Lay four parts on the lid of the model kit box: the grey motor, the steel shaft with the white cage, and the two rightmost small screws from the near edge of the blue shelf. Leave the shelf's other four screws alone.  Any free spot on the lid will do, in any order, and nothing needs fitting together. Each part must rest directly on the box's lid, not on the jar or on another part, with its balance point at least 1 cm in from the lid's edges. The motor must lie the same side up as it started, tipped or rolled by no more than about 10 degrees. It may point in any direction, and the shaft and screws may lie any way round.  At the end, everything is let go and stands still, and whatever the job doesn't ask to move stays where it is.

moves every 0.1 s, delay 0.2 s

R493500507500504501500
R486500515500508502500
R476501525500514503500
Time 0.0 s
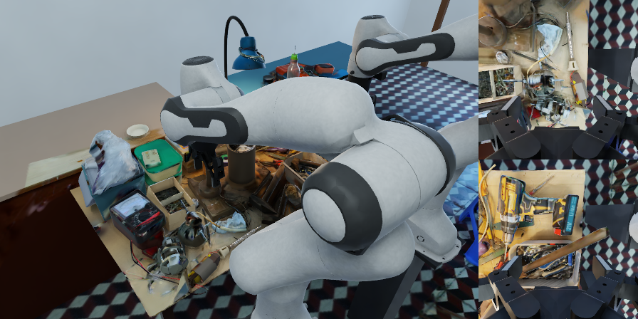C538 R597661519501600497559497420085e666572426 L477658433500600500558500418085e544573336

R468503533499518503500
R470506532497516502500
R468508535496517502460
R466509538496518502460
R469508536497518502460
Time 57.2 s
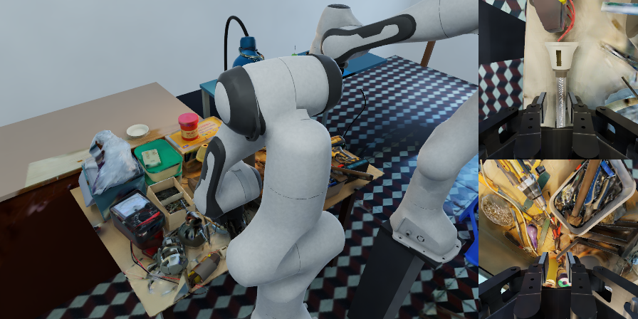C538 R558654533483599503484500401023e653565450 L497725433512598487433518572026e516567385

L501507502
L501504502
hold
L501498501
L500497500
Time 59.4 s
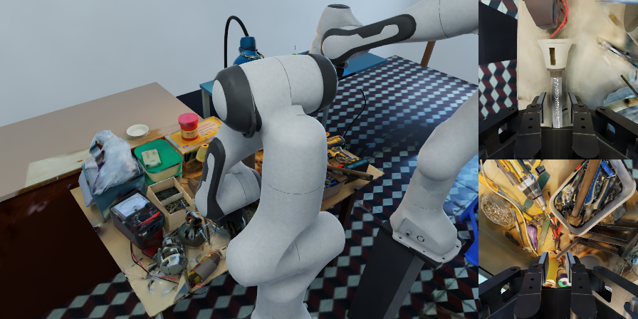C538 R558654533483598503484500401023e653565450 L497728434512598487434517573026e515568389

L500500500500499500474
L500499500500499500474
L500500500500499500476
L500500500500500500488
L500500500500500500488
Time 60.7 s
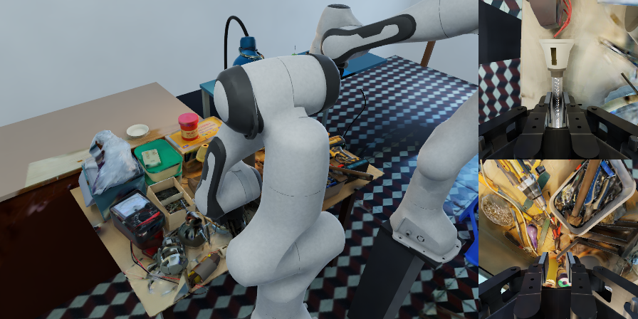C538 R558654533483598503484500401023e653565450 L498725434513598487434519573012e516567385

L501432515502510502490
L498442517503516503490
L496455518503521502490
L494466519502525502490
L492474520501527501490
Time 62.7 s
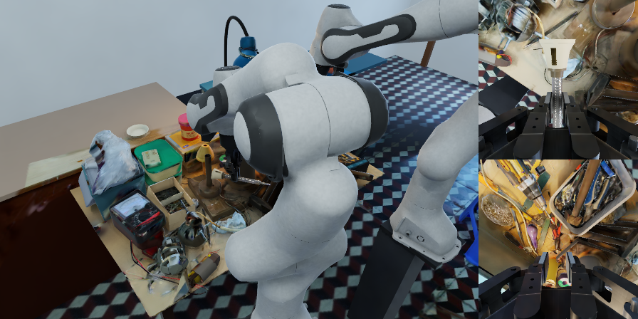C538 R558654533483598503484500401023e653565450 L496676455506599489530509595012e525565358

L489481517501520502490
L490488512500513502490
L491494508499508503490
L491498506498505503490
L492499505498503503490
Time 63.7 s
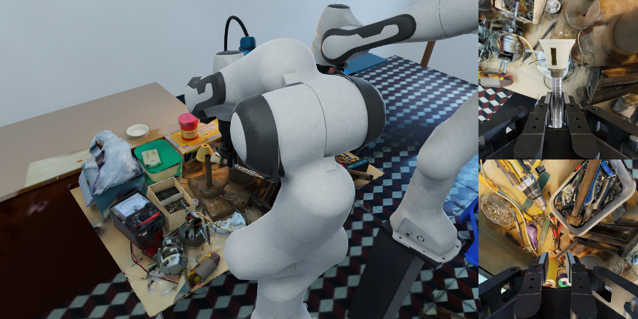C538 R558654533483598503484500401023e653565450 L494668460502600490556507582012e524565357

L498504503
L499503502
L500502501
hold
hold
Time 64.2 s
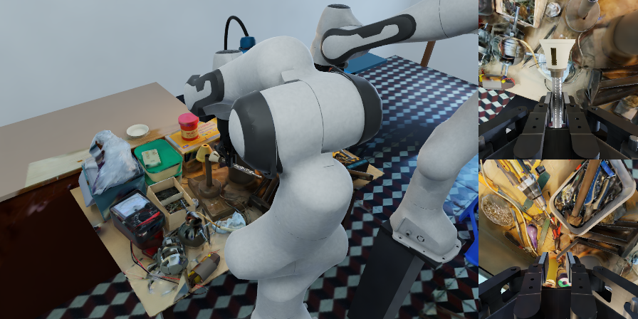C538 R558654533483598503484500401023e653565450 L492668462501599489557508582012e523565359

hold
hold
hold
hold
hold
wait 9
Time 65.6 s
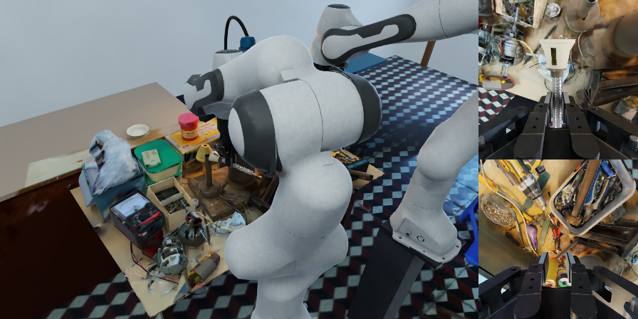C538 R558654533483598503484500401023e653565450 L492668462501599489557508582012e523565360

hold
L500502499
L500502499
L498502507500504501490
L496501515501508502490
L491500529501515503490
L487500543502520505490
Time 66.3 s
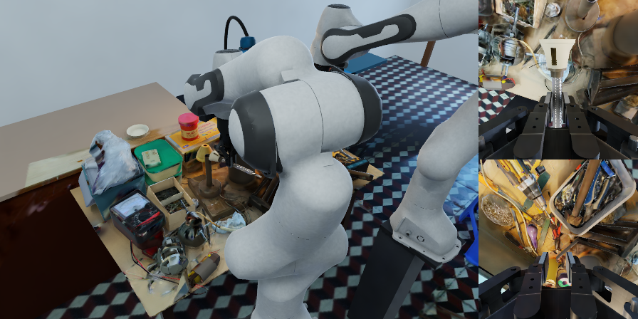C538 R558654533483598503484500401023e653565450 L492668462501599489558508581012e523565360

L483501555502524505490
L481503562501525506490
L484506550500518505490
L483507551499519505490
L483507553500521505490
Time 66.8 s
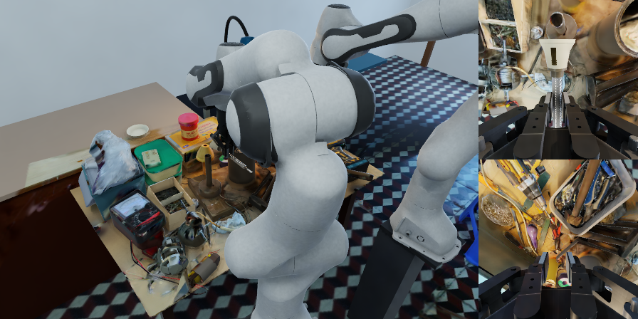C538 R558654533483598503484500401023e653565450 L490665470496600493575508566012e522564364

L485505544500517504490
L484505548501518505490
L483504552501520505490
L486505544501516504490
L485505548501518505490
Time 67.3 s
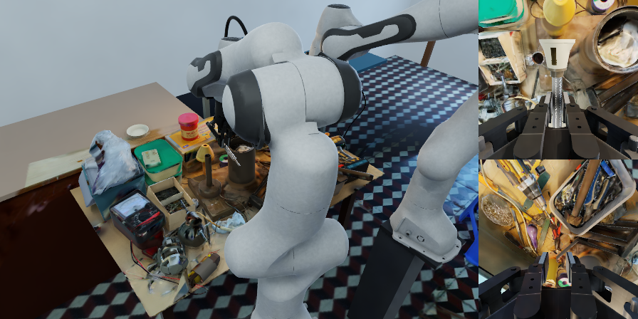C538 R558654533483598503484500401023e653565450 L486666483490599495588511547012e520565376

L483506552501520505490
L486506544501516504490
L485506548501518505490
L483506552501520506490
L486506544501516505490
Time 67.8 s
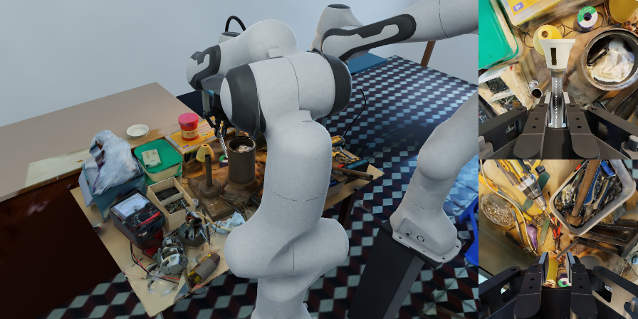C538 R558654533483598503484500401023e653565450 L482665497485599500596514524012e519567385

L486506549501518505490
L485506553501521505490
L487506545501517504490
L485507549502518504490
L483507552502520505490
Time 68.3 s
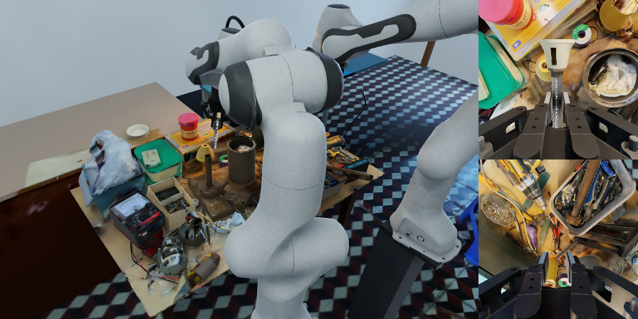C538 R558654533483598503484500401023e653565450 L478664509481598506598519501012e517569394

L485507544502516504490
L484508548501518504490
L483508552501520505490
L486508545502516504490
L484508549502517504490
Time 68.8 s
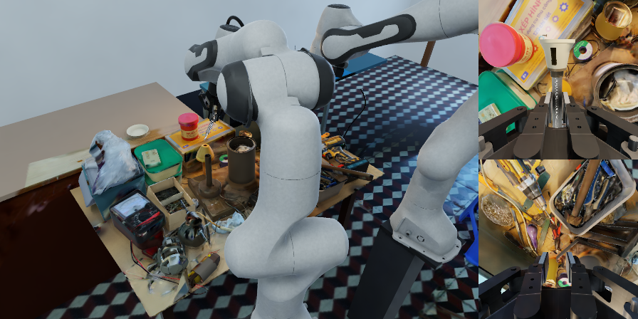C538 R558654533483598503484500401023e653565450 L474664521479597512595523479012e516573401

L483509553502520504490
L485508544502516503490
L484508549502518503490
L484509553502520504490
L487509545502516503490
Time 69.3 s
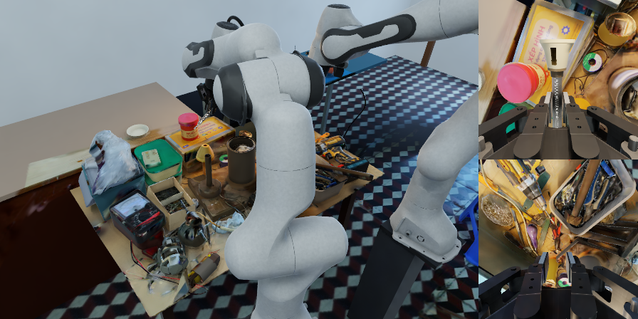C538 R558654533483598503484500401023e653565450 L470663533478596518587528459012e513577409

L486509550503517502490
L484510554503519502490
L486510546503516501490
L483511550502516502490
L481513552500518502490
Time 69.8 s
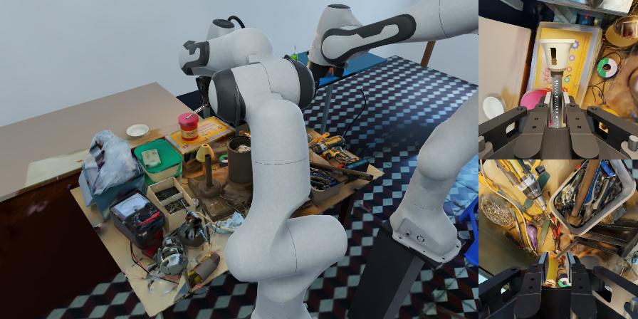C538 R558654533483598503484500401023e653565450 L467662546478595523573532440012e510583417

L484513547500515502490
L481516549498516502490
L478518550497517502490
L480527544497514501490
L482536539497509499490
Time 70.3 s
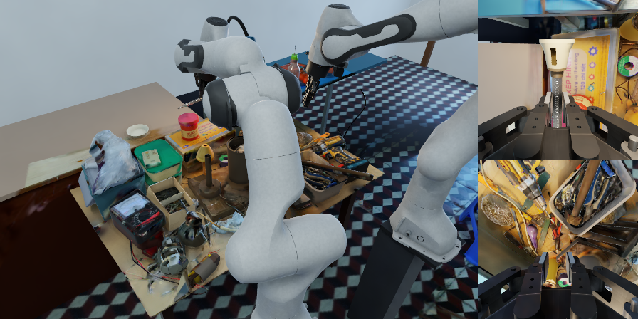C538 R558654533483598503484500401023e653565450 L461663558478594527557535426012e506593426

L487547528498504498490
L492552520498501496490
L495555513498500496490
L497552509498499495490
L497539507499499496490
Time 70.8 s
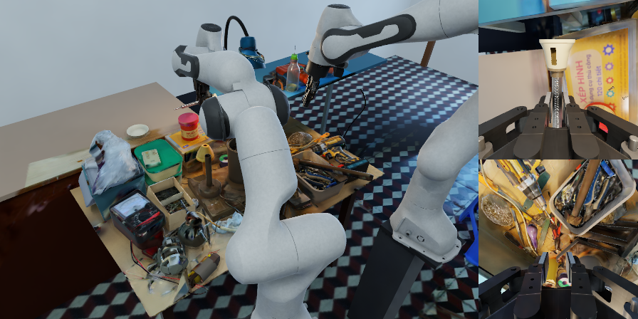C538 R558654533483598503484500401023e653565450 L458672566480595525549532419012e502607435

L497534507500498496490
L497530507500498496490
L498529507500498496490
L498529507501498496490
L499524507501498496490
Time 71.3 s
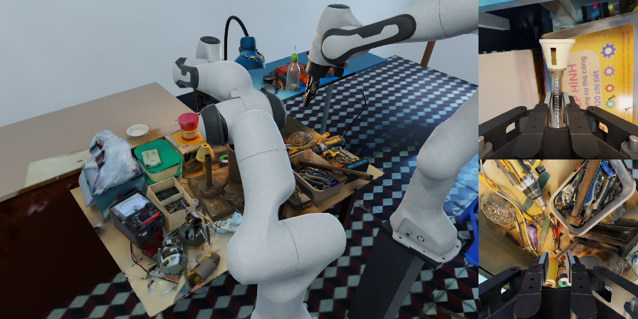C538 R558654533483598503484500401023e653565450 L457685566482596520550527418012e501614438

L498522507501498496490
L498520508502498496490
L498520508502498497490
L498522508502498497490
L499523508503498497490
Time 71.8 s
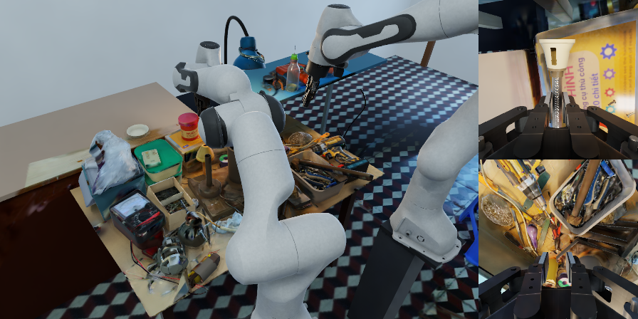C538 R558654533483598503484500401023e653565450 L458690566483597519551525417012e501616439

L498522509503498497490
L498519509503498497490
L498516508503498497490
L498513508503498497490
L498512508503498497490
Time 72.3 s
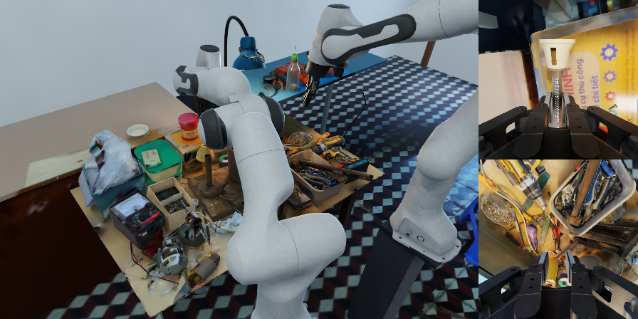C538 R558654533483598503484500401023e653565450 L458693566483597518551525417012e500618439

L498512508503498497490
L498512507503498497490
L498509506502498498490
L500505504
L501501503
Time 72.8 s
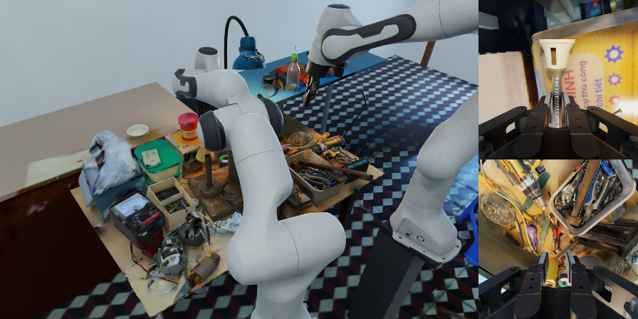C538 R558654533483598503484500401023e653565450 L457695567484597520551525418012e499619439

L502498501
L502498499
L502498498
L501499498
L501499498
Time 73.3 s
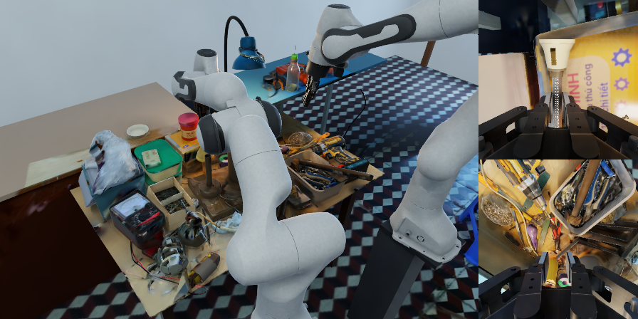C538 R558654533483598503484500401023e653565450 L457697568485597522553526419012e499622440

L501499498
L501499498
L500499497
L500499497
L499499497
L499499497
L499499497
L499499498
L500498498
L501499499
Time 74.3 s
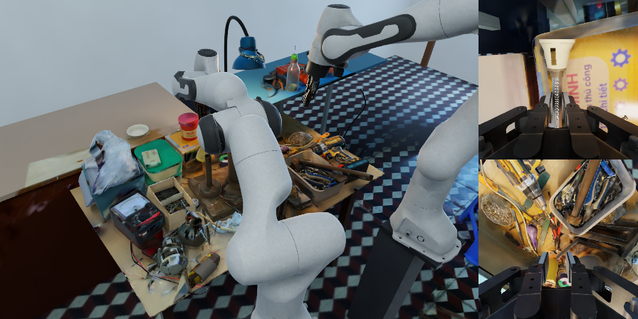C538 R558654533483598503484500401023e653565450 L457697568485597521553526419012e499622440

L501499499
hold
hold
hold
hold
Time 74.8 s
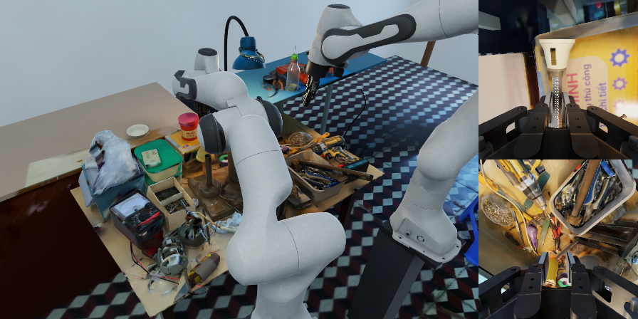C538 R558654533483598503484500401023e653565450 L457696568485597521553526419012e499621440

L500501499500500500521
L500501500500500500521
L500500500500500500521
L500500500500500500511
L500499500
L501497499
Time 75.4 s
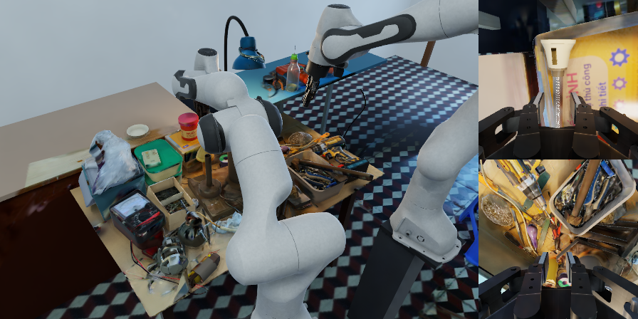C538 R558654533483598503484500401023e653565450 L457696568485597521553526419032e499621440

L501494498
L502491497
L503486496
L504482494
L506463490
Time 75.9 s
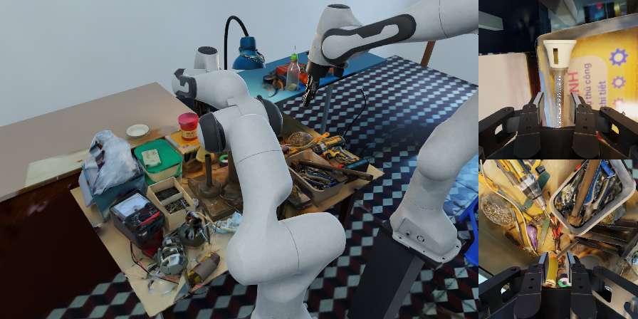C538 R558654533483598503484500401023e653565450 L457695568485597521553526419032e499620440

L508446485
L515439472499498499500
L522438459499496498500
L527456450499495497500
L528474444499494496500
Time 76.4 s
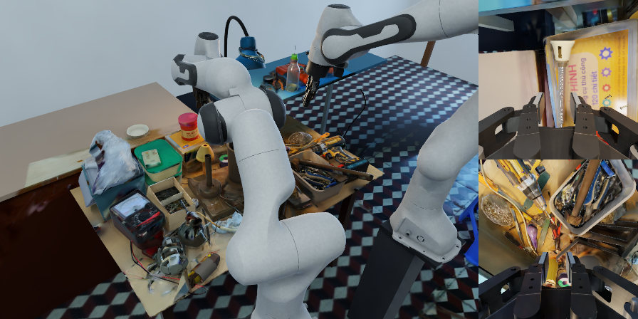C538 R558654533483598503484500401023e653565450 L459678565484596522554527420032e501609435

L528488444499494496500
L521498458500496497500
L517502460500497498500
L514502460501497498500
L513500457501497498500
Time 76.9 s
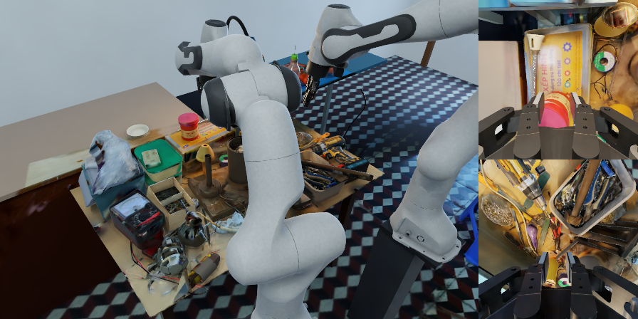C538 R558654533483598503484500401023e653565450 L467667547484597518561523424032e506588421

L510498466
L508497463500499499500
L507497462499499499500
L506499458499499499500
L505500468
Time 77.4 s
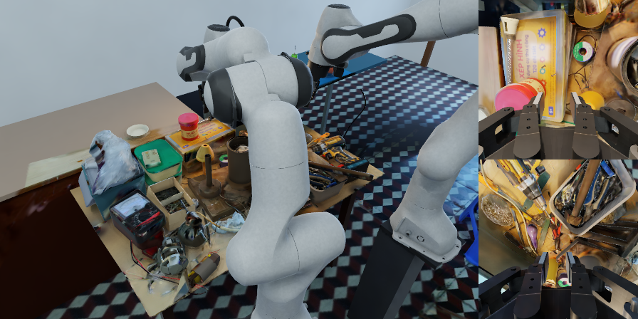C538 R558654533483598503484500401023e653565450 L470667532485598514564521426032e509579410

L504500466500500500500
L504500464499500500500
L504500460499500500500
L503499469
L503498467499500500531
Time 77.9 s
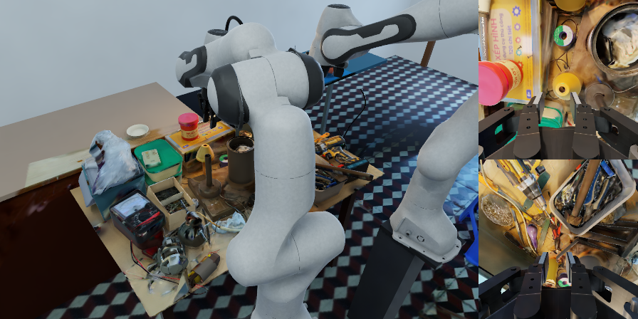C538 R558654533483598503484500401023e653565450 L471668517485598509566517426032e512573401

L503498465499501500531
L503499460499501500529
L502498469499501500518
L502497466499501500506
L502496464499501500500
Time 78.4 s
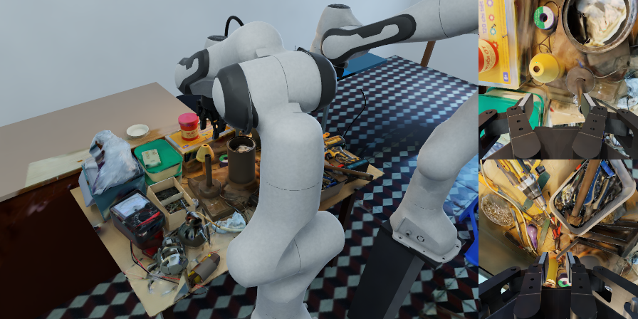C538 R558654533483598503484500401023e653565450 L472669502485599505567513427060e515569391

L502497459498502500500
L502497468
L502496465498502500500
L502496463497503500500
L501496459497503500500
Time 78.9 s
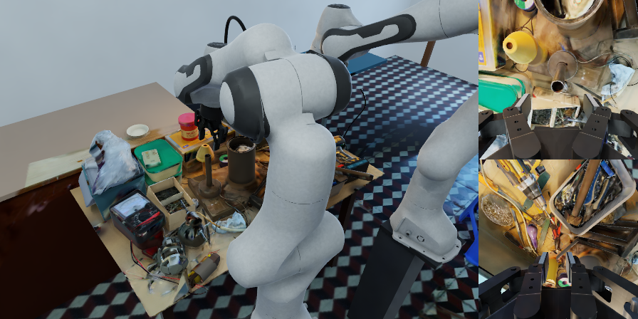C538 R558654533483598503484500401023e653565450 L473669487485599501569511429063e519566381

L500495468498503501500
L500495466498503501500
L500495463497503501500
L499495458496503501500
L498494468497504501500
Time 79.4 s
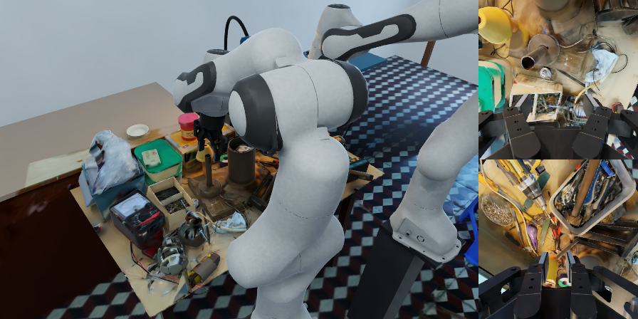C538 R558654533483598503484500401023e653565450 L474670473486599496571507430063e523565371

L497494466498504502500
L496494464498504502500
L496496458497503502500
L495495467497504503500
L495497465497504503500
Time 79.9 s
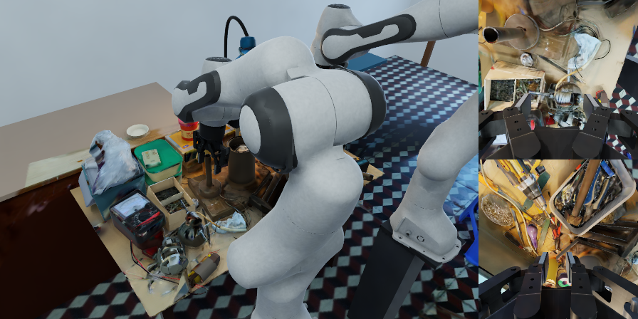C538 R558654533483598503484500401023e653565450 L475671458488599491572503431063e527565361

L495500464497504503500
L494503459496504503500
L493502468497504503500
L493506468498503503500
L493509468499502503500
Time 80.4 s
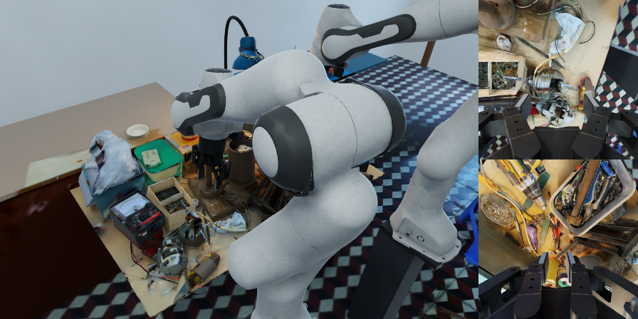C538 R558654533483598503484500401023e653565450 L476673445488598487573499432063e530566353

L493514465500501503500
L492510474501501504500
L492514476502501504500
L491518477502500504500
L491524475502499504500
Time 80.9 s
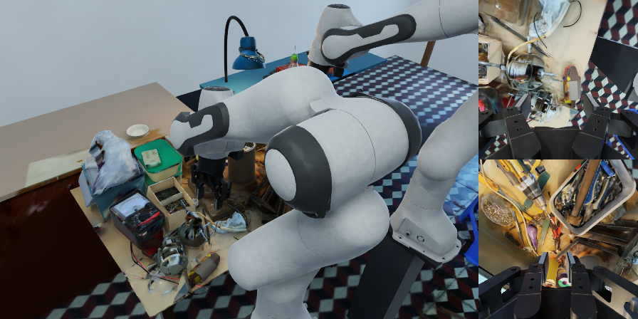C538 R558654533483598503484500401023e653565450 L477681430490598482575496434063e534568345

L491518482502500504500
L491520482501499504500
L490521482501499503500
L490526479500498502500
L489520484
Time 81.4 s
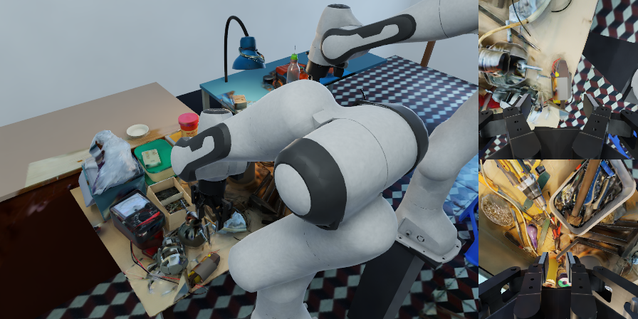C538 R558654533483598503484500401023e653565450 L478691419491598481577495437063e536569342

L488523487498499501500
L487524491497500500500
L486526494496500499500
L485527496496500498500
L485522499496501499500
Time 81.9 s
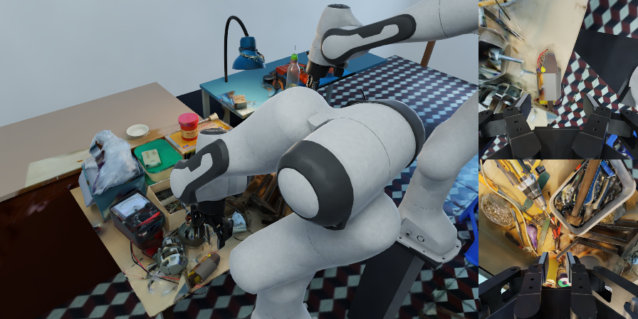C538 R558654533483598503484500401023e653565450 L479700411495598479580492440063e536568344

L484520502497502500500
L483516504498502501500
L483514506499502502500
L483512507499502502500
L483511507499503502500
